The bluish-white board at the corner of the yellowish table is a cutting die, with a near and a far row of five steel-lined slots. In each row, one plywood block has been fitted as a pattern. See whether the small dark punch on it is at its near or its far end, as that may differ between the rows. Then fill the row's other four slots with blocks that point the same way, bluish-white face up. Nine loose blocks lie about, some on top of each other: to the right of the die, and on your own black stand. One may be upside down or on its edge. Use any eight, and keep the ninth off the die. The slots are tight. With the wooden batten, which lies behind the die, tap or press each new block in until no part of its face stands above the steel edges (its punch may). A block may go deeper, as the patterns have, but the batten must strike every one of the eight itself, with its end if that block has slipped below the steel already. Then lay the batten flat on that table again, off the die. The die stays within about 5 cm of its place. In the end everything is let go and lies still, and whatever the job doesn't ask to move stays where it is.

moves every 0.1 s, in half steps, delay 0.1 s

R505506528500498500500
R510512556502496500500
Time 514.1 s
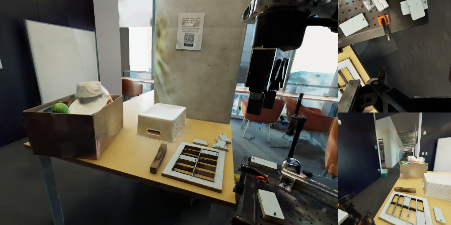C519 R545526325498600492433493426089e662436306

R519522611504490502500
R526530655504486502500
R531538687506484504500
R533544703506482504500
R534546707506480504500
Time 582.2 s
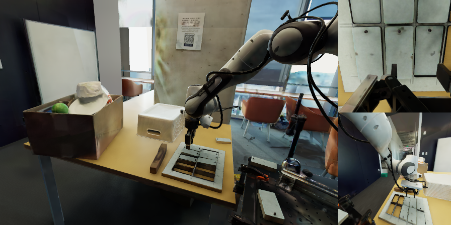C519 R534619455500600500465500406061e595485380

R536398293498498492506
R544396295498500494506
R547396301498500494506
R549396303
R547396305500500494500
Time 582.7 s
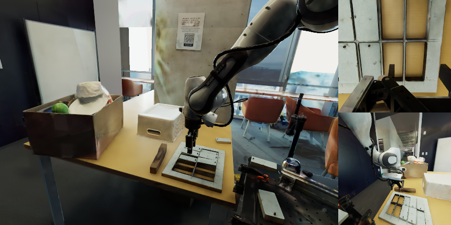C519 R532604420506600497465499406068e597462363

R545398305
R545402305500500496500
R547404305498498494500
R551410307498498494506
R555414307498498492506
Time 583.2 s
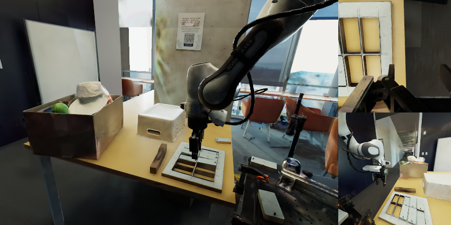C519 R532592391508600497465499406068e603448348

R561422308498500492505
R563430308498500492500
R567440308498500494500
R571448308498502494500
R575460310498502494500
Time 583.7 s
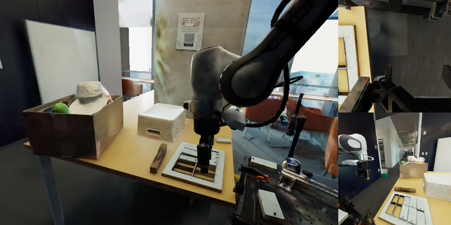C519 R534581354512599495466500406074e613439332

R577466314498502492500
R579472318498502492500
R579476322498502492500
R579480326500502494500
R579482330500500494500
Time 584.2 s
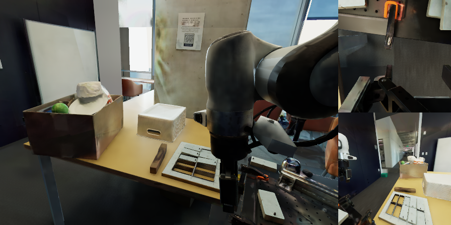C519 R539578322515599493466499406074e619436322

R576500354500500494500
R575520378500502494500
R568542428502502494500
R557560466
R542552491
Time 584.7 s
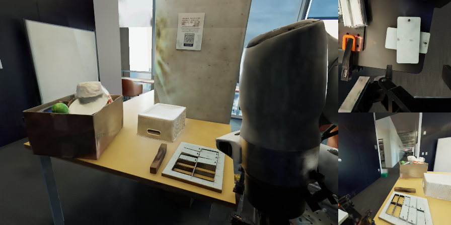C519 R548581294518598493466500406074e621435317

R534536505
R528518511
R524506513
R522500515
R522500515
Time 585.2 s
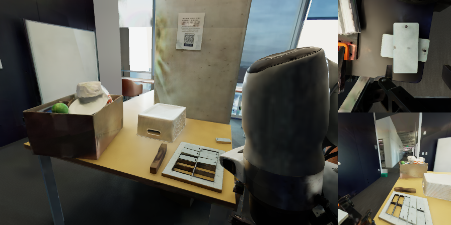C519 R549585293520598491465499406074e617436317

R522500515
R520498513
R514494510
R506492506
R502494502
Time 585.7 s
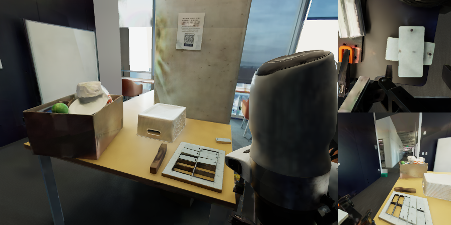C519 R552586295519598493465500406074e619436317

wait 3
R498504498
R498504498
R498504498
R498504498
R498504498
R498502498
R498502498
R496502498
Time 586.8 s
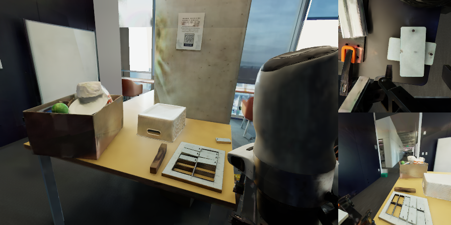C519 R552585295519598494465501406074e620435317

R496500498
R494500498
R496498498
hold
hold
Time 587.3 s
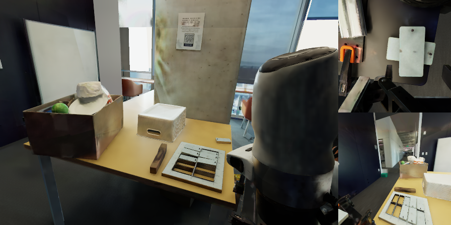C519 R552585295519598493465500406074e618436317

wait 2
R508528496
R516554494500502500500
R522576491
R528586491
R526584491
R520576493
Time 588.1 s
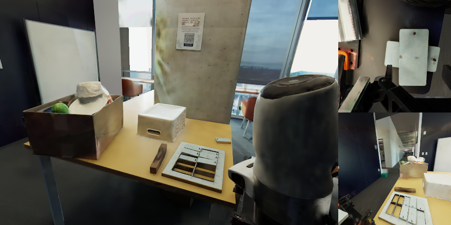C519 R554594294519598493465500406074e612438319

R514552494
R508530496
R504512498
hold
hold
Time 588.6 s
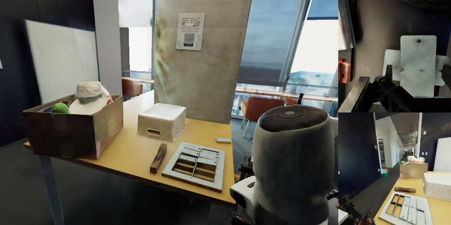C519 R556602293520598492465500406074e603442321

hold
hold
hold
R502498502
R504498504
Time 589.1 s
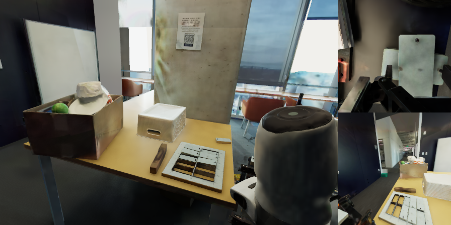C519 R556603293519598493465500406074e603442320

R504498504
R504498504500502500460
R504496502500502500460
R504496502500502500460
R504498502500500500460
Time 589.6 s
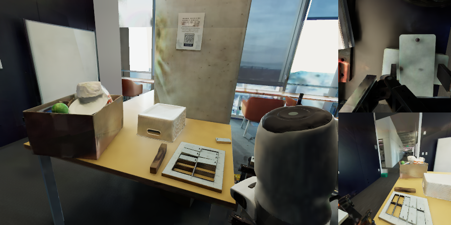C519 R556602293519598493464500407053e603442320

R502498500500500500460
R502500500500500500460
R500500498500500500460
R498500498500500500460
hold
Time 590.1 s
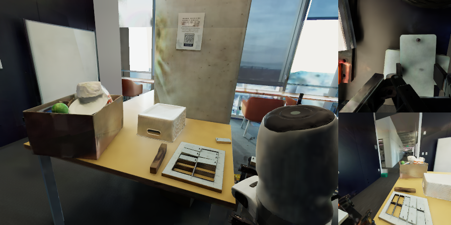C519 R556602293518598493464500407049e606441320

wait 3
R490472502
R484446504
R473418529
R466398555
R463418605
R466444641496496496490
R470474665494496494490
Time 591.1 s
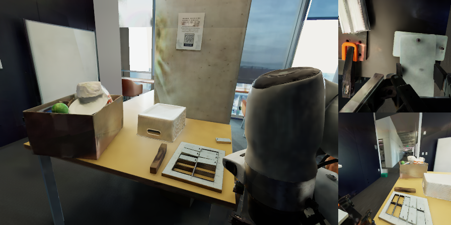C519 R549589305516599495462501407049e615437320

R473492675494494492490
R471502675494492492490
R467506673494492492490
R469516671494492492490
R469524671494492490490
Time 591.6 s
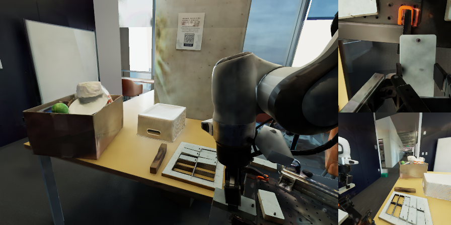C519 R545586335516599494461501408049e616437327

R477536673494490490490
R483546674492490490490
R493560674492492490490
R499572674492492490490
R509584670492492490490
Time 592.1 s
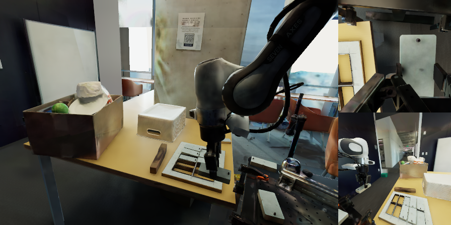C519 R542590370518598494462501408049e608443340

R515594666492490490490
R522602663492490492490
R524606663494492492490
R524608655494492494490
R522608647494492494490
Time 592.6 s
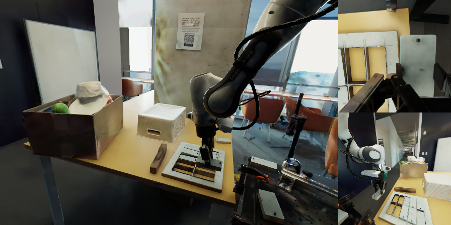C519 R547604399521598493462501408049e600454355

R515602612496490496490
R508598584496490496490
R503594550496490498490
R499592530496492498490
R499590520496492498490
